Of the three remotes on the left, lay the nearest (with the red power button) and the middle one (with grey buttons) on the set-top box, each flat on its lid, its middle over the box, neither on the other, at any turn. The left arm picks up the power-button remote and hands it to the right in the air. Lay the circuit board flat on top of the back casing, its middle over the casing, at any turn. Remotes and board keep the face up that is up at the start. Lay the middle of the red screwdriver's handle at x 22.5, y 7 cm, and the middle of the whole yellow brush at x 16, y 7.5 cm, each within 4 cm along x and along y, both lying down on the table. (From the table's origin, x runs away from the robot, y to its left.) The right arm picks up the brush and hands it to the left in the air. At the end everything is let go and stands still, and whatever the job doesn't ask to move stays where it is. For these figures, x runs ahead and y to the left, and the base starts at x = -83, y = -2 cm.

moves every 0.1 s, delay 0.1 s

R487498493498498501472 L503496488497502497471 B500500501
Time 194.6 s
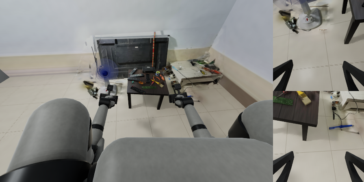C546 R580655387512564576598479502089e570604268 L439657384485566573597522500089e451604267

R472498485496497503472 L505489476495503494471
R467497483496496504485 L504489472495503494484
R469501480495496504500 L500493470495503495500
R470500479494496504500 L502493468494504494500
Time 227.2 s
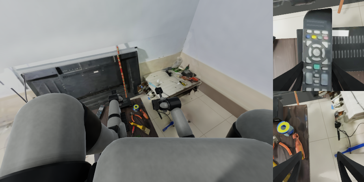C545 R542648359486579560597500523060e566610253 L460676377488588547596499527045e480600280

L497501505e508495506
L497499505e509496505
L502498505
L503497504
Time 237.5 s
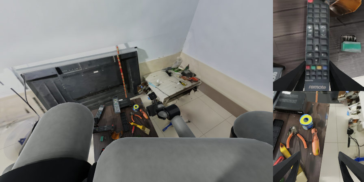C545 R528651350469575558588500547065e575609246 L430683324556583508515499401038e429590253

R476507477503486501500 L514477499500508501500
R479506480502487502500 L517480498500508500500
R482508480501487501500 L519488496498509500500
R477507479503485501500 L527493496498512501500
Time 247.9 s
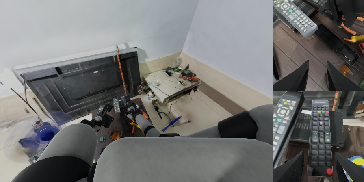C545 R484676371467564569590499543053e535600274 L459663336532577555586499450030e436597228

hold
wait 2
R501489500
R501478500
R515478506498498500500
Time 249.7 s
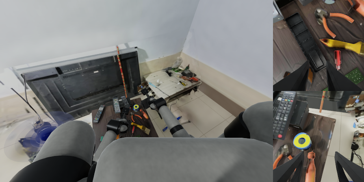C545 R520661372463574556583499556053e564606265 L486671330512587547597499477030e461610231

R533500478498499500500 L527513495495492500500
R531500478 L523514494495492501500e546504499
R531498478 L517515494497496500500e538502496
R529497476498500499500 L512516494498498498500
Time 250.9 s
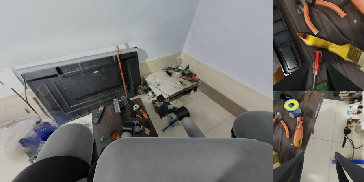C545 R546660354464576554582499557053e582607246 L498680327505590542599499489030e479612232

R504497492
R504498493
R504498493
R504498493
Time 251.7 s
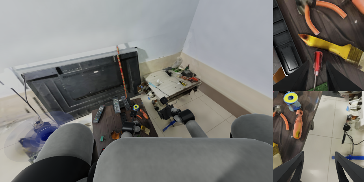C545 R550660349464577553582499557053e585606241 L498680328505590543599499489030e479612232

R498497500
hold
hold
hold
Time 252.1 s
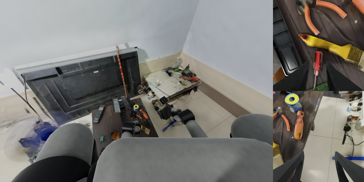C545 R550659349464576553582499557053e585606241 L498680328505590543599499489030e479612233

hold
L500505500499505500500
L500509499499509500500
L499509499500509500500
L502507499500505499500e502500499
L503507499e511501498
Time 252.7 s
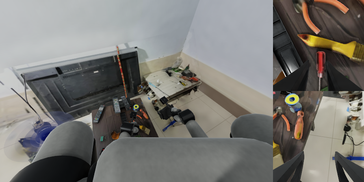C545 R550659349464576553582499557053e585606241 L497684328508591542598500480030e474612234

L504507499
L502508497
L499507497
L500506498
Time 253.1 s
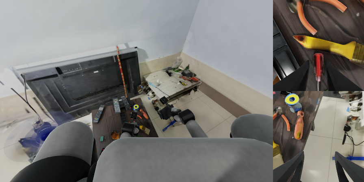C545 R550659349464576553582499557053e585606241 L498686328509590542598500479030e476612234

L501505498
L500503499e507500498
L500501499
L501501498
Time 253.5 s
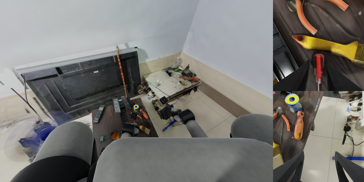C545 R550659349464576553582499557053e585606241 L498687328509590542598500479030e477612234

L501501497
L501500498
hold
hold
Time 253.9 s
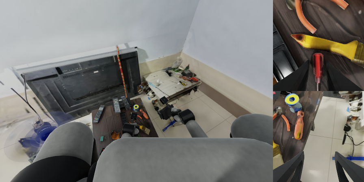C545 R550659349464576553582499557053e585606241 L498687327510591541598499479030e478612234

hold
hold
L500500500500500500495
L500500500500500501495
L500500500500500500491
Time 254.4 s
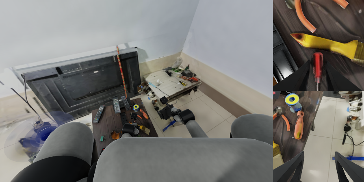C545 R550659349464576553582499557053e585606241 L498688327509591541598499479026e478612234

L501500500500500500491
L501500499500500500491
L500500500500500500492
L501500500500500500493
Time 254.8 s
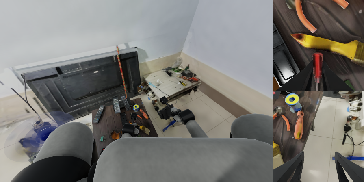C545 R550659349464576553582499557053e585606241 L498687327509591541598499479015e478612234

L500500500500500500493
L501500500500500500495
L501500500500500500505
hold
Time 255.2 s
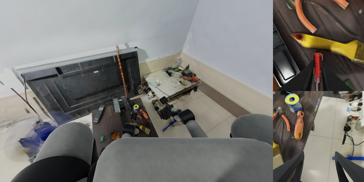C545 R550659349464576553582499557053e585606241 L498687327509591541598499479014e478612234

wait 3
L500491500
L500482500
L489475504501504500500
L478475506500508501500
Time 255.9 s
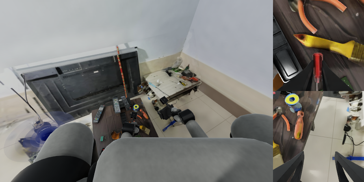C545 R550659349464576553582499557053e585606241 L498683327510591541598499479014e477612233

L477483504500508501500
R489505493497496498500 L472487511501508501500
R478510485493493495500 L469491510500511501500
R473512482492491493500 L459492512501513502500
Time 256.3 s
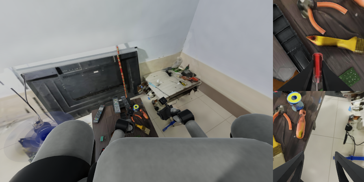C545 R546660347463578550580500560053e585606242 L490678329515591539595498468014e466611234

R478510487493492492500 L459492514501513502500
R481513487493492491500 L461495513501513501500
R479513485493492492500 L462496513501513501500
R490507493496496494500 L473498508500508502500
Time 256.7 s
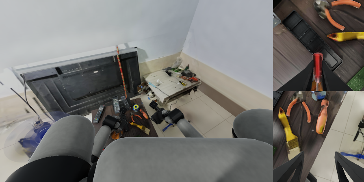C545 R534665339464586535572501570053e586605248 L475676333522590537587498452014e449606238

R490508495497496494500 L474500507500508502500
R483512491496494492500 L472501510501511499500
R473514484494492492500 L459502511500513501500
R477514488495493491500 L456502513500512503500
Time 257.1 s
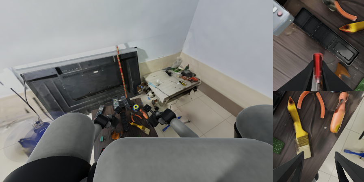C545 R527670333469592525565501576053e584604253 L465677335527590533580498440014e440601241

R482514493496494491500 L461502513501512502500
R484513494497494492500 L462503512501512501500
R490507497499496495500 L473501508500507501500
R497508501500499497500 L478501509501506502500
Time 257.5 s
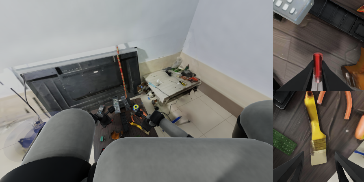C545 R518676327475596516558502582053e579604260 L451680338532591528570498428014e432595246

R502512504 L481504509501507501500
R502514502 L478506508500506502500
R500509503501499499500 L486504506500505501500
R499504502 L493504505501504500500
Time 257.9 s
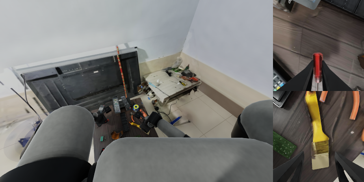C545 R518680327477596515557501582053e577604261 L443682340533591526564499423014e431593250

R500501503 L496505505
R500500503 L498506503
R501500503 L499505504500502500500
R502501502 L499502504
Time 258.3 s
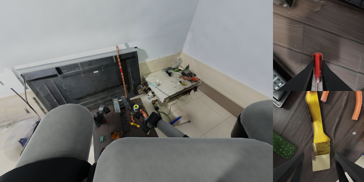C545 R518681327477596514557501582053e576604261 L442685341533591526562499422014e432593252

R501501502 L499501504
R501500502 L500503504
R500499502 L500505503
L501502503
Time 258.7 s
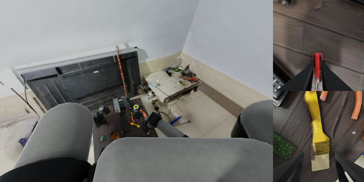C545 R518681327478596515557501582053e576604261 L441687341534591526562500421014e433593253

L501500502
hold
hold
L501500500500501500517
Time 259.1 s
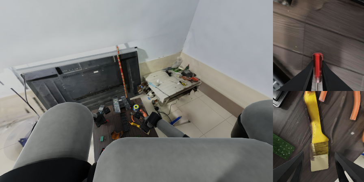C545 R518681327478596515557500582053e576604261 L441687342534591526562500421014e433594254

L501499501500501500517
L500499501500500500511
L499499501
L499499501
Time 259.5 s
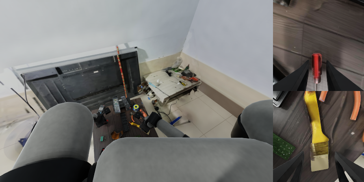C545 R518681327478596515557500582053e576604261 L442688342534591526561499421030e433594254

L499499501
L499499501
R500508500500501499500 L499489501
R499516500 L499479501
R500516500 L507472497502496498500
R501512499 L511470493504490496500
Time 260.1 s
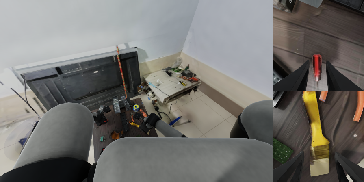C545 R517684328479597515557500582053e574604261 L443682343534590527562500421030e431593252

R502506500 L511488487501493496500
R501505500 L514494483501492495500
R501505500 L516485487504488495500
R501504500 L515489490503492496500
